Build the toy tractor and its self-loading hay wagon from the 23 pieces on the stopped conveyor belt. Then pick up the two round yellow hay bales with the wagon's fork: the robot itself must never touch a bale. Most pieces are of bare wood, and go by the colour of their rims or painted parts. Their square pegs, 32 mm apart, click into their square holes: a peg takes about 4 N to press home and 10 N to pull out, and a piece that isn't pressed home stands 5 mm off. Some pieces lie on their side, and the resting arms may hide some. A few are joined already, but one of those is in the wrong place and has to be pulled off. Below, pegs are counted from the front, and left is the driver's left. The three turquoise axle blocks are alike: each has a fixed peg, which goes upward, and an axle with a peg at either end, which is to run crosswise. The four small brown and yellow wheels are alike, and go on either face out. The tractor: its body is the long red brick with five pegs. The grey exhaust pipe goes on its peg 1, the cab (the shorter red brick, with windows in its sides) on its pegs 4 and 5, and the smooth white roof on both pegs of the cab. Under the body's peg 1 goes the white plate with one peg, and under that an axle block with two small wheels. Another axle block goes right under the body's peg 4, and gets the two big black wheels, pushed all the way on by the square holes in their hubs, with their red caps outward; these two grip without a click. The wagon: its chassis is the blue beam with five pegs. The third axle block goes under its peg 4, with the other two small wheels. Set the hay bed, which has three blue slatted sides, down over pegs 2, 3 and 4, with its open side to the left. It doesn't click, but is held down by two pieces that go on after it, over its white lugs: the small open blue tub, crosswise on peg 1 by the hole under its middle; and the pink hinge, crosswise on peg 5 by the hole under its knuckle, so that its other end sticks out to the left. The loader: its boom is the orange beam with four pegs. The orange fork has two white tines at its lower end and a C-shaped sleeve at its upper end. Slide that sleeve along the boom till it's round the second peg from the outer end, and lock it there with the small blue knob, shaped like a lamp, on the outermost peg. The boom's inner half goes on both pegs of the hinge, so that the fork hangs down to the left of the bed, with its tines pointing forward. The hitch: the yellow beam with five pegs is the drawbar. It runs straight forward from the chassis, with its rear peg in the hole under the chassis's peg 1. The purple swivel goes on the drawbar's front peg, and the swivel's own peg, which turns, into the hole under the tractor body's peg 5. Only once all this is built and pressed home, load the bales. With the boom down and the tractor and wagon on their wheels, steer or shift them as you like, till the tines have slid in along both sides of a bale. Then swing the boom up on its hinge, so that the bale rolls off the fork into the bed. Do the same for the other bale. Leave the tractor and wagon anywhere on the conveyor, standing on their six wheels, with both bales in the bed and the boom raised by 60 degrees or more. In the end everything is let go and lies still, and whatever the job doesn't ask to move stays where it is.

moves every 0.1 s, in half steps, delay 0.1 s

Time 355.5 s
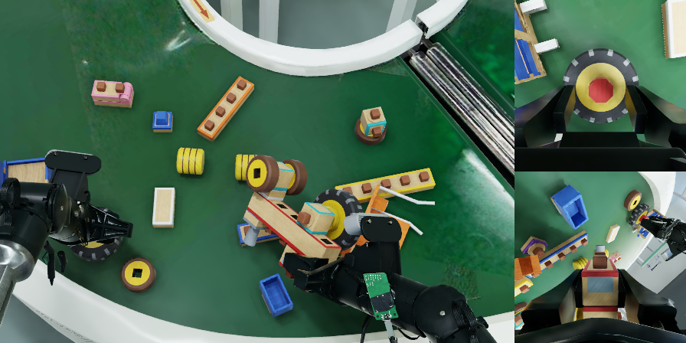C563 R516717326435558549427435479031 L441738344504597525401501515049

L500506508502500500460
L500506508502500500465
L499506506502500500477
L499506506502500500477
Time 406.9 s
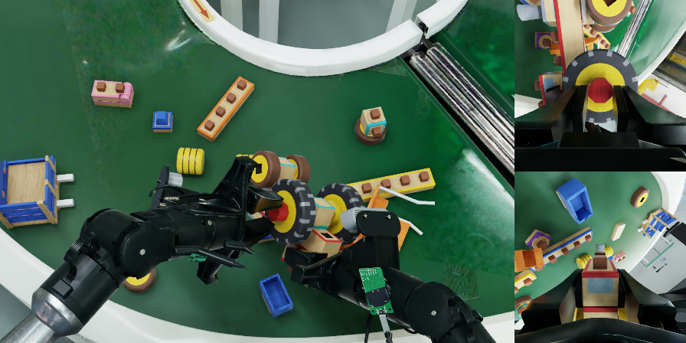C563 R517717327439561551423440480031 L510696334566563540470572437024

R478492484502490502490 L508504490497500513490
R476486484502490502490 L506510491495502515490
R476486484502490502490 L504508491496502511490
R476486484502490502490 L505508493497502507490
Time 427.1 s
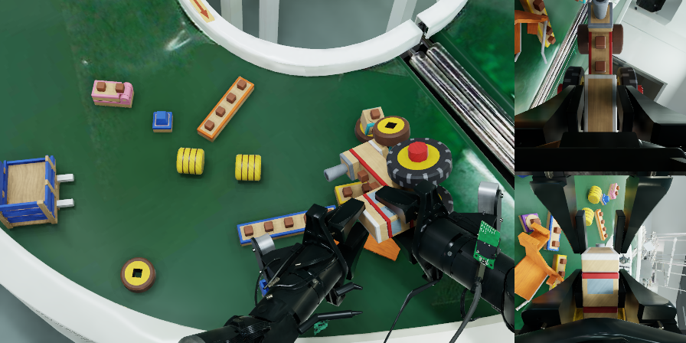C563 R544707342442546567478412541031 L539706338559522578522588459031

R502494500 L500494498
R502496502 L500494498
R502496502
hold
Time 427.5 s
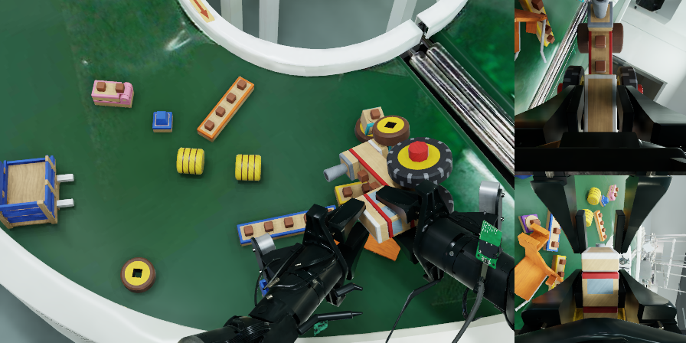C563 R544707342441545567479411541031 L539705338560521578522589459031

hold
hold
hold
R502500502500502498522
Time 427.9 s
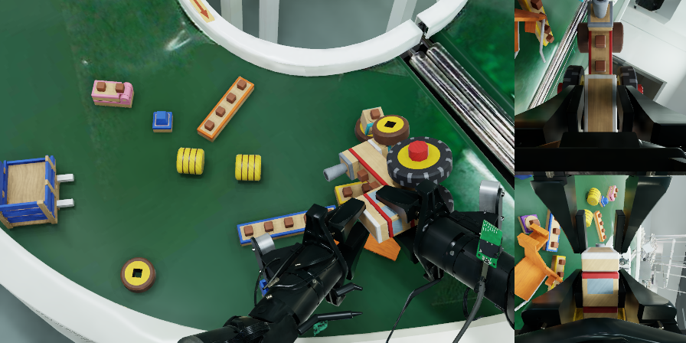C563 R544706342441545567478411541031 L539705338560521578522589459031

R502500502500502498522
R502502502500502500517
R502508500 L499494504
R502508500 L499492504
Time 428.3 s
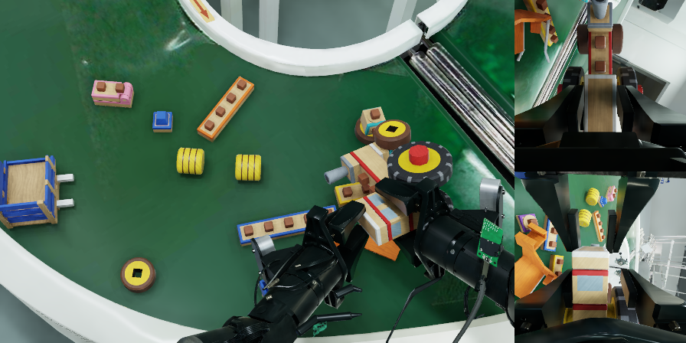C563 R544705342441545567478411540052 L539706338560523577521588458031

R502508500 L498492502
R502506500 L498492502
R502506500 L499494504
R502506500 L497494505
R502506500 L498494502
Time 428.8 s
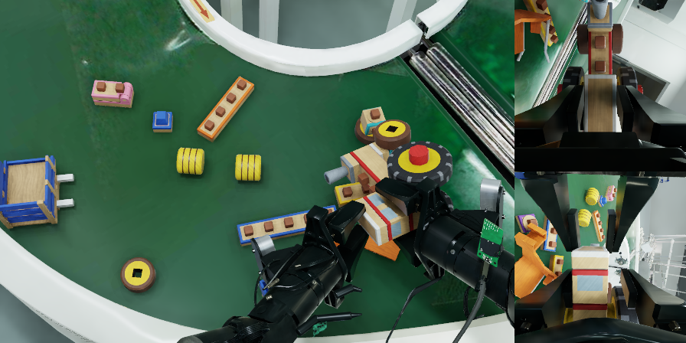C563 R544705342441545567479411540052 L539706338560523577521588458031

R500506500 L498494502
R515496483 L498494502
R528486468500502498500 L498494502
R532474448498502500500 L497488513502502502490
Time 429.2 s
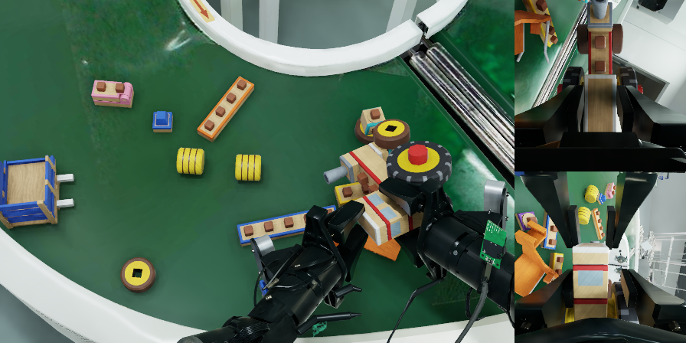C563 R546704341442544569479411540052 L539706338560522577521588458031

R528466437496500503500 L494480522505502505490
R512480449495498503500 L483464548510508516490
R501496467495496503500 L473448569515512525490
R490522500494494501500 L451430590521514534490
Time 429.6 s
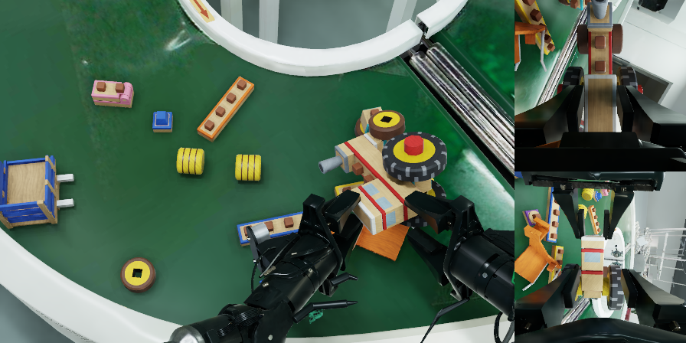C563 R551697334444542571480410538052 L537706343559525577515590459031

R487540525494494499500 L435416599527516539490
R487538525494494499500 L412418600527516543490
R490526519494496499500 L397424597526516548490
R492514510 L383436587525518550490
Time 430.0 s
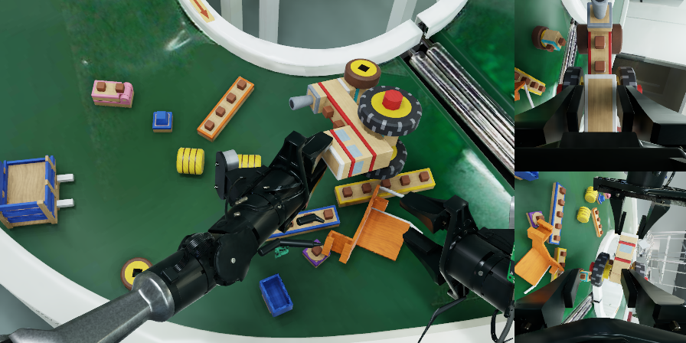C563 R550700335442544569479410539052 L525697361559530575490595471031

R493510507 L375442579523518552490
R495512505 L369450566521520553490
R495512505 L367452558518518549490
R496510503 L365462548516520548490
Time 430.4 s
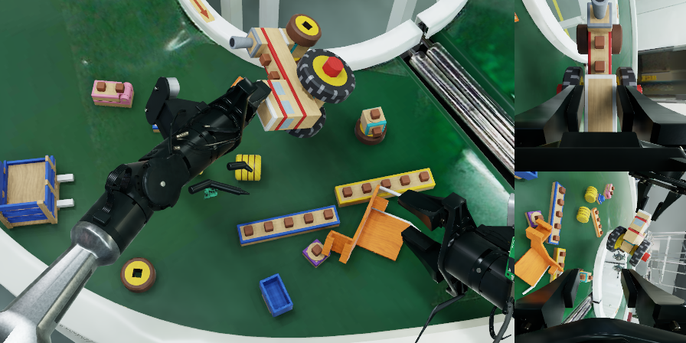C563 R550701336442544569479411539052 L501693377554540574456588485031

R496508501 L362470543514520548490
R498504500 L363486537508520547490
L366498532503518546490
L368510525499516543490
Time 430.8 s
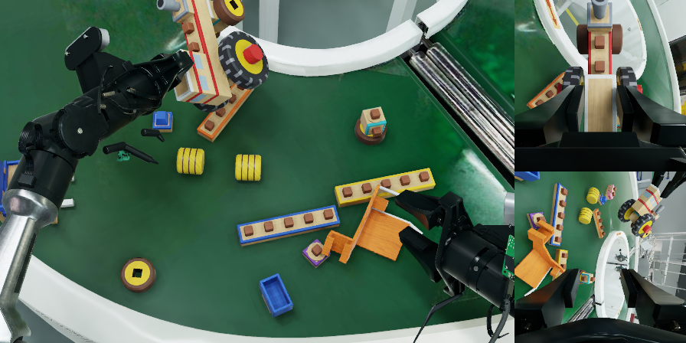C563 R549702336442545568479411541052 L473691387544551574428569496031

L371516520494514542490
L373520516492512538490
L372524512489510537490
L373528508486506533490
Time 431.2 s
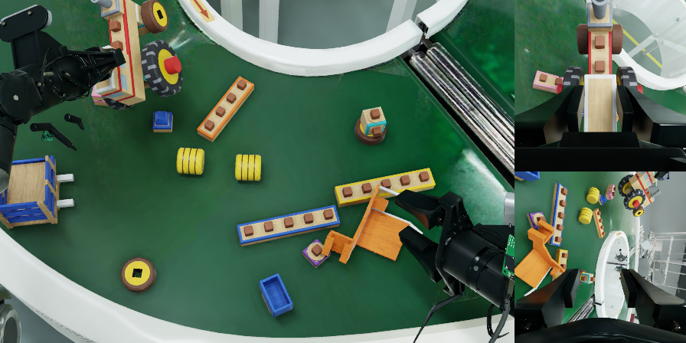C563 R549702336442545568479411541052 L446697392529565570409542497031

L377530507484504532490
L382530504484500530490
L388530501481498528490
L405524495484496524490
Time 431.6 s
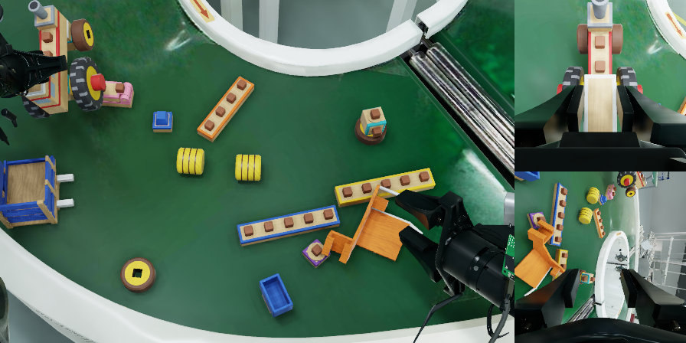C563 R549702336442545568479411541052 L419705395509577563402517493031

L421518492486496519490
L435510491489496515490
L443506491488496513490
L472496492493498504490
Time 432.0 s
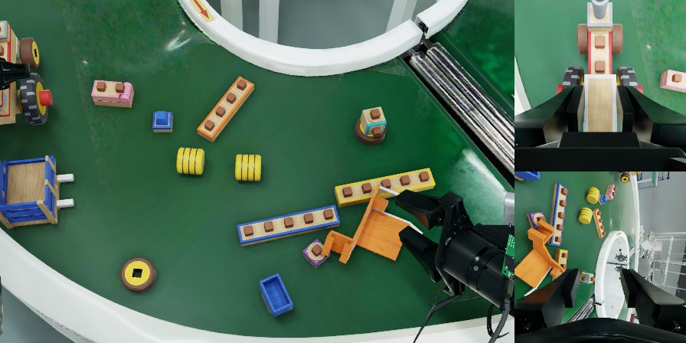C563 R549702336442545568479411541052 L401712395493582556401500488031

L500488490
L520480488500504492490
L529476490500504492490
L529476490500504492490
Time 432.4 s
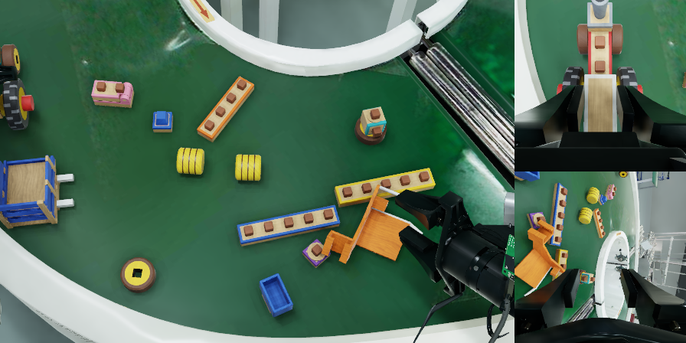C563 R549702336442545568479411541052 L396714395488584554401495486031

L529476490502504489490
L525478493502504491490
L520482496503504493490
L512488498
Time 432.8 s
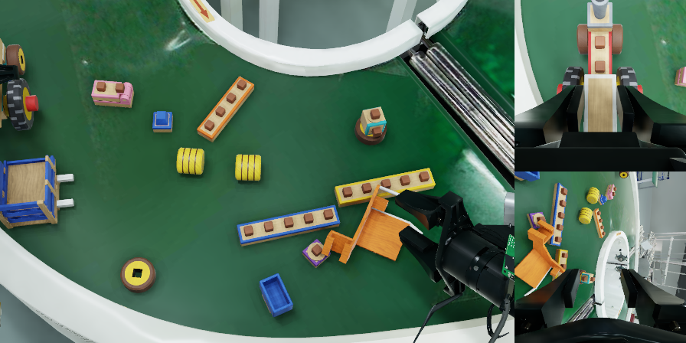C563 R549702336442545568479411541052 L398712394491584554401498487031

L506494499
hold
hold
hold
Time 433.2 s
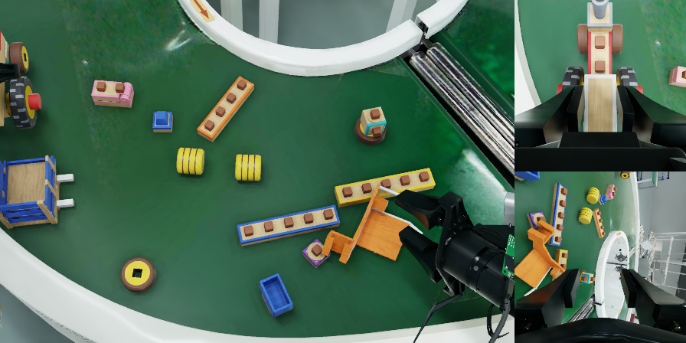C563 R549702336442545568479411541052 L399711394493584554401499488031

hold
L497506496493498495490
L494510493486498493490
L494530491486498493490
L494554489486498493490
L495552497493498495490
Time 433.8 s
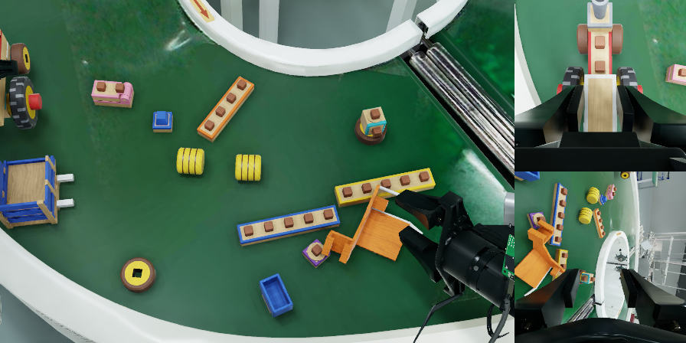C563 R549702336442545568479411541052 L399710393495586551401501488031

L499540504
L498530509
L497524507
L499522504
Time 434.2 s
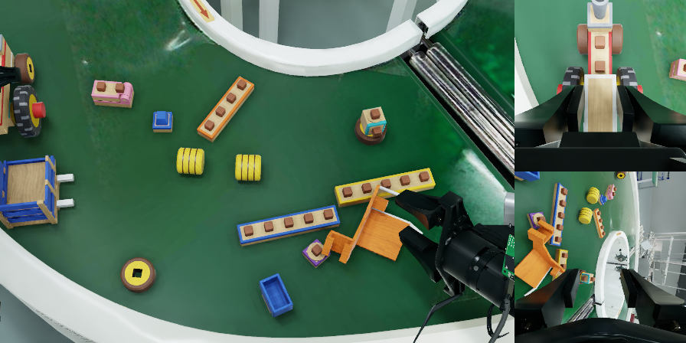C563 R549702336442545568479411541052 L399715393495587550401502488031

L500522502
L500518502
L500516502
L500516502
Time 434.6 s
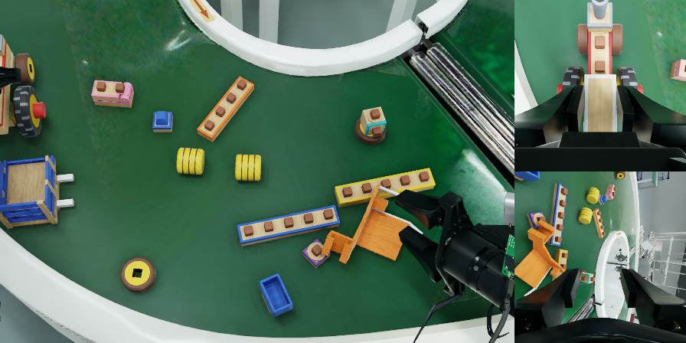C563 R549702336442545568479411541052 L399715393495587550401501488031

L500516502
L500516500
L500512500
L500506500
hold
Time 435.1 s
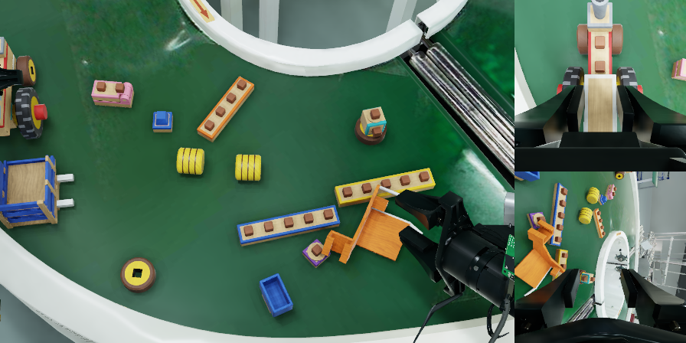C563 R549702336442545568479411541052 L399717393495587549401502488031

hold
L500502500500500500522
L500502500500500500522
L500502498500500500517
L501510494
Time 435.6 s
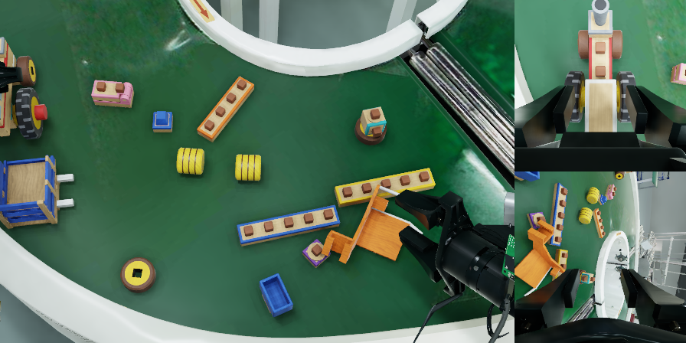C563 R549702336442545568479411541052 L399715394495585552401502488050

L500514492
L500516492
L500514492
L500514492
L501512494
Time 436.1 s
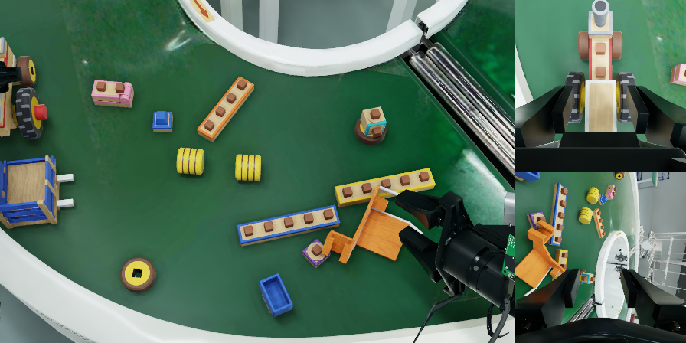C563 R549702336442545568479411541052 L399715394495585552401502488051

L501508496
L499506496
L501484485502500502500
L501462475507500503500
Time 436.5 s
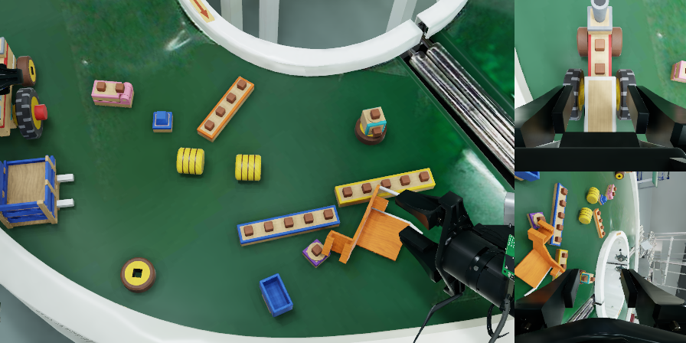C563 R549702336442545568479411541052 L399716393495586550401502488051

L521452485511502504500
L541448502515504505500
L581468528519510502505
L613486544521512502505
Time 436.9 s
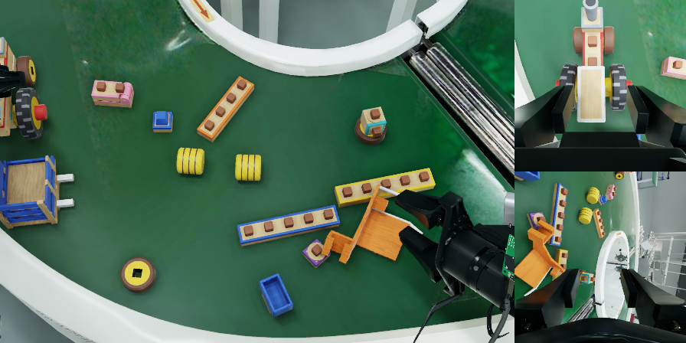C563 R549702336442545568479411541052 L404711390496584553401502490052

L632508556522516499512
L637522562524516499510
L623544562525516501511
L609562563525516501507
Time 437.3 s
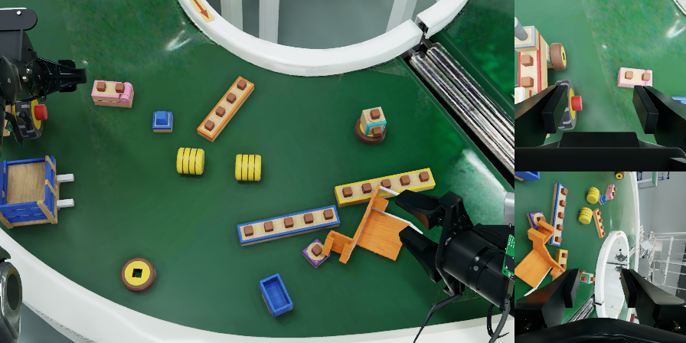C563 R549702336442545568479411541052 L426713398502579561400503500065

L577580558523512501500
L553590550519510504500
L531578541517506505500
L517564535517504505500
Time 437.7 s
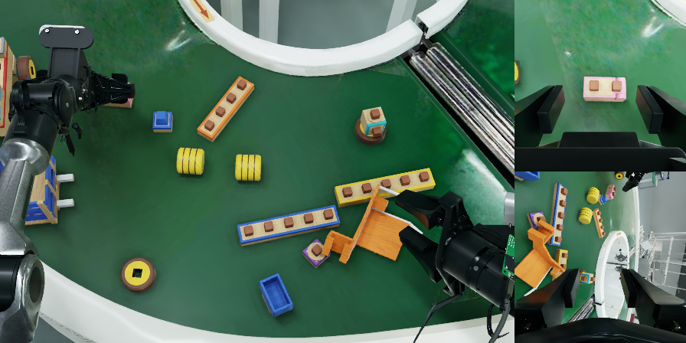C563 R549702336442545568479411541052 L439729404506575566400502507070

L508530527515504503500
L504504522513502501500
L501488516511502502500
L501484514511500502500
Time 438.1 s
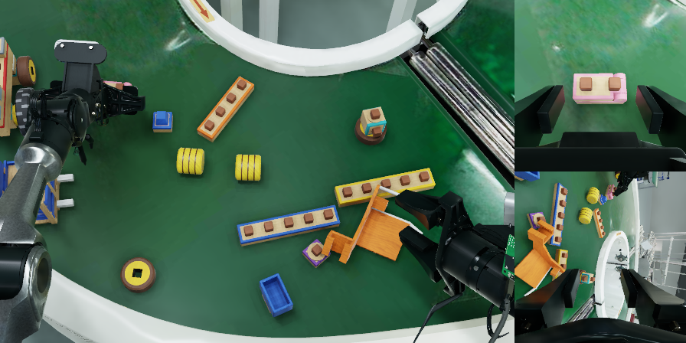C563 R549702336442545568479411541052 L441737406507573568400501509070

L501484514509500502500
L501484514508500500500
L500486512508500500500
L500488510506500501500
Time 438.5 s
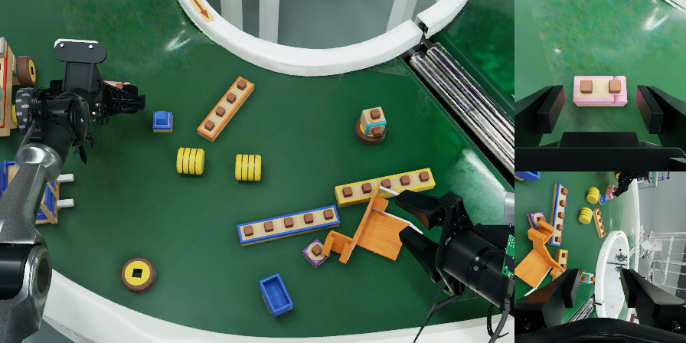C563 R549702336442545568479411541052 L441736406507572569400501509070

L501492506
L501496504
L500496502
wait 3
L498518500
L498536500498500500500
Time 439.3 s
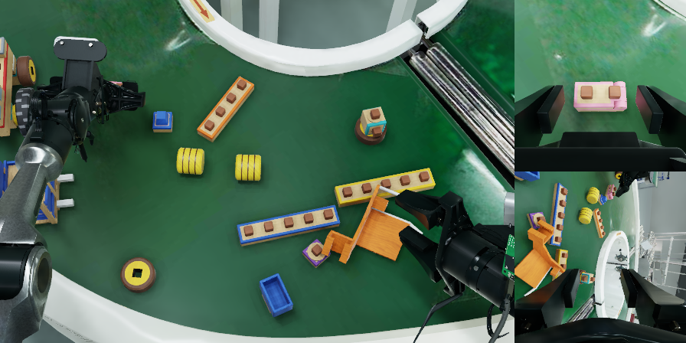C563 R549702336442545568479411541052 L441735408507570571400501509070

L498548502
L500556502
L500550502
L500542500
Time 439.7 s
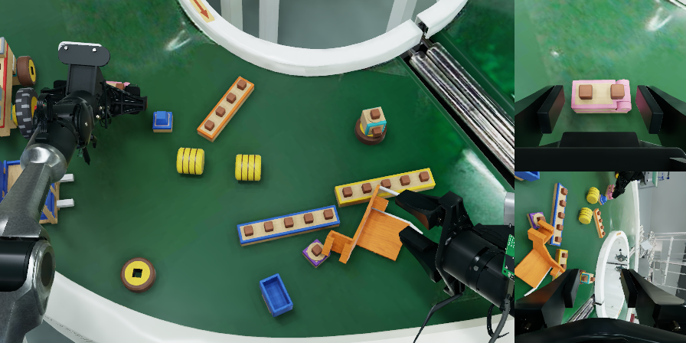C563 R549702336442545568479411541052 L441740409506570571400500509070

L500528502
L500518502500500498500
L500510500
L500504500
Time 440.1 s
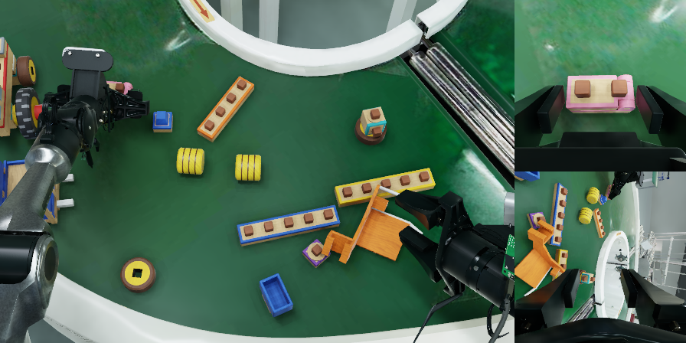C563 R549702336442545568479411541052 L441744410507570571400500510070

L500504498500500500460
L500506498500500500460
L499506496500500498460
L499504496498500500460
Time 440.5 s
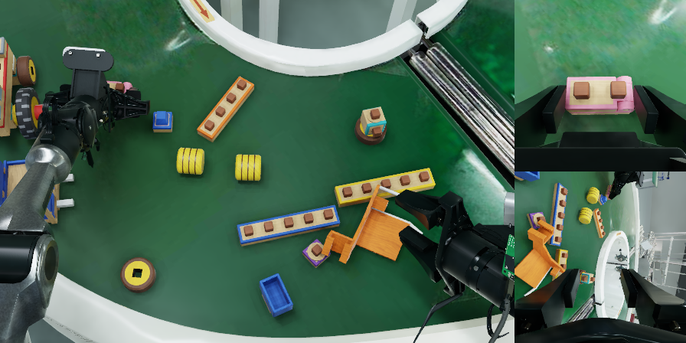C563 R549702336442545568479411541052 L441744410507570571400500510063

L497504496498498500460
L497484496
L498462498
L500452498500500500490
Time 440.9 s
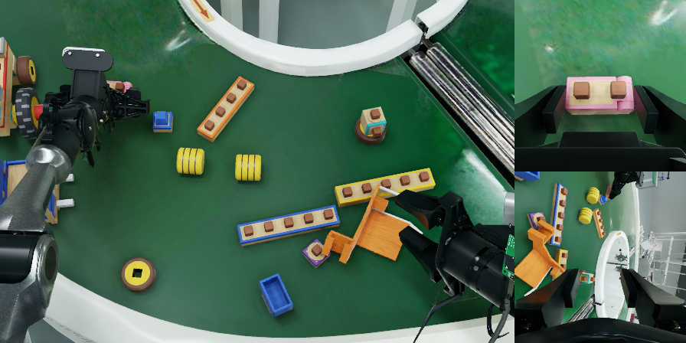C563 R549702336442545568479411541052 L441744410507570571400500509063

L500440500
L500448500
L500462500502500500490
L500476500
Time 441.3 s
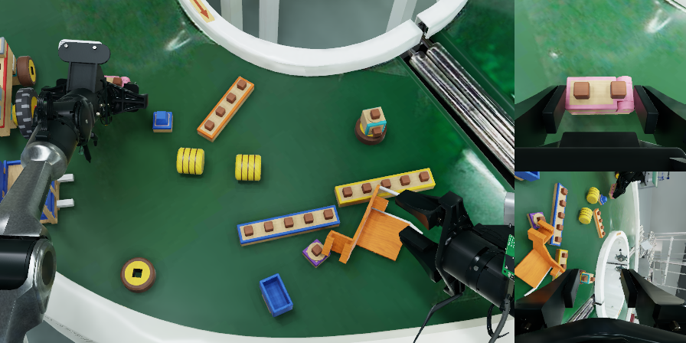C563 R549702336442545568479411541052 L441739409507570571400501509063

L498482500
L498480502
L498480502
L498482502
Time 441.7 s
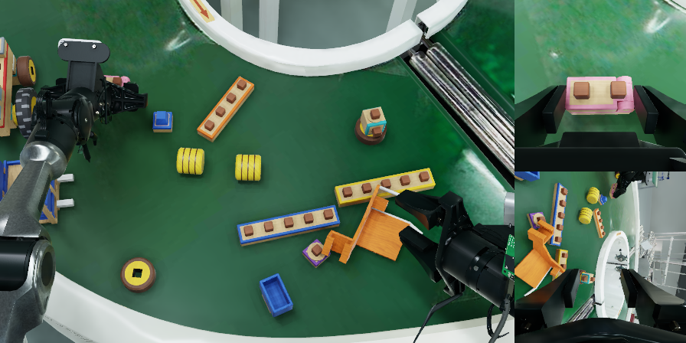C563 R549702336442545568479411541052 L441738409507571570400501509063

L498488502
L498494500
hold
hold
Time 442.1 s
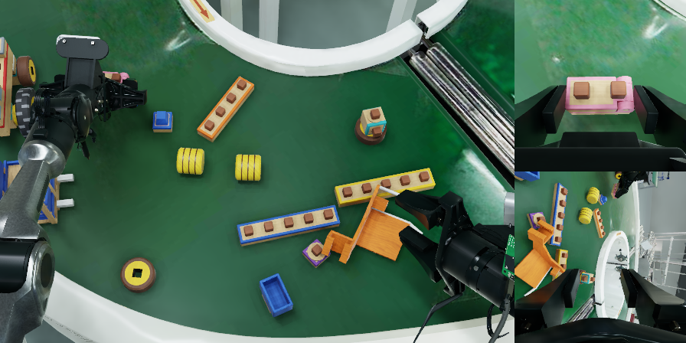C563 R549702336442545568479411541052 L441736409507570571400501509063

hold
R496498501507492493500 L528488488496502493490
R492498502513484485500 L556476476492504483490
R486496501521476475500 L593464458488506474490
R482496500526470468500 L620456449487508466490
R479494498532466465500 L636454435482512463490
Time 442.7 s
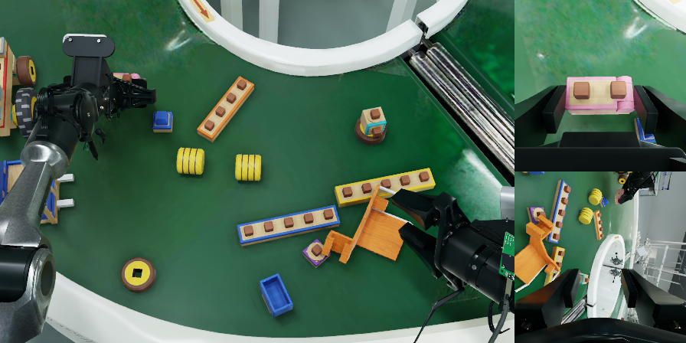C563 R548701337441545567468411532052 L449732405514572568401509510063

R475494497535464462500 L642458426479512459490
R473496495537462462500 L644462415475516460490
R473496497537460462500 L645464411473516459490
R475494497537460462505 L643470401471520459490
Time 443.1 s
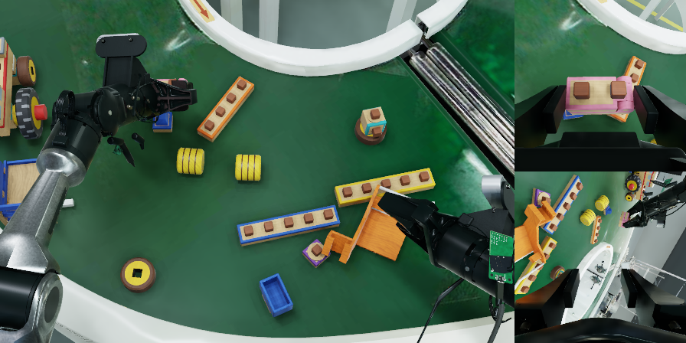C563 R545700337437545563446416506052 L471721395533572561406530515063

R474494495539460461505 L642470397471522459490
R474494493539460463500 L641472389469524459490
R474496493539460463500 L639474383467526460490
R474496495540460465500 L634474378463528461490
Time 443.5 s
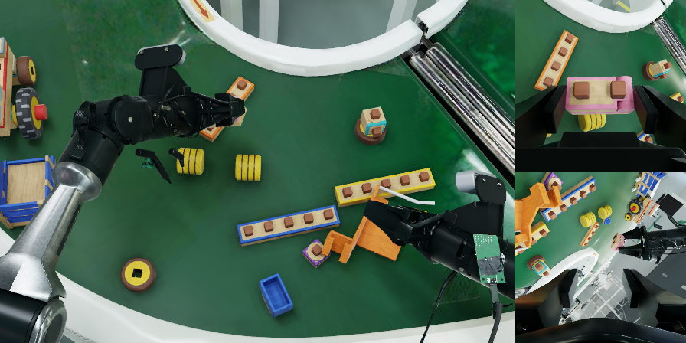C563 R542700337433546558432431476056 L493712380553569549416550521063

R474496495540460467500 L631474375463528461490
R476496495539462470500 L625474372461530461490
R478496494537462470500 L620474371462530463490
R478496494534466475500 L606478378462530465490
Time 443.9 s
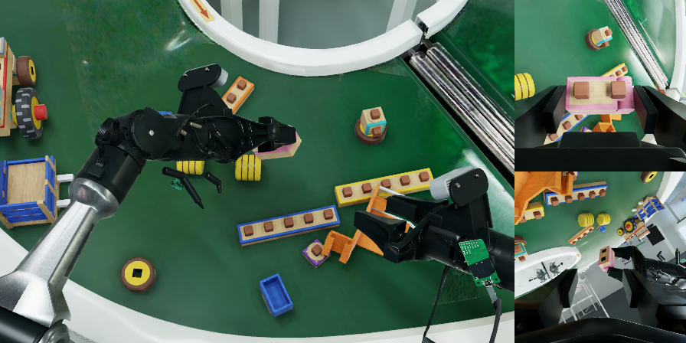C563 R539700337430547553429454447056 L512704363571562533430567524063

R480496494530470477500 L595480384463528467490
R482496493525474483500 L579486400466524472490
R484496493521478485500 L567488411467522476490
R487496495513486493500 L548498435474518483490
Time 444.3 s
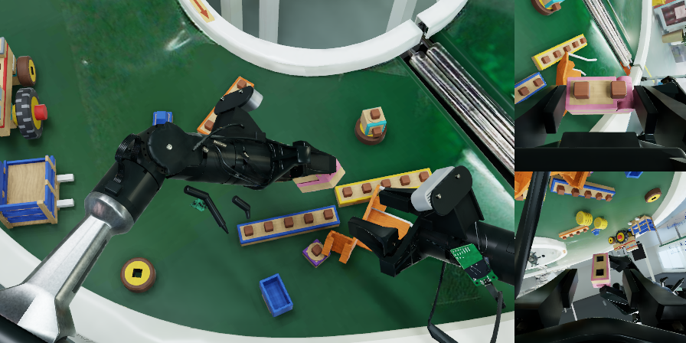C563 R537700337428549549434473429056 L525699349582554518443579523063

R491496496506494499500 L531506455477514488490
R493496495 L520512467480510492490
R493494495 L516512470482510491490
R493494495 L517512472482510491490
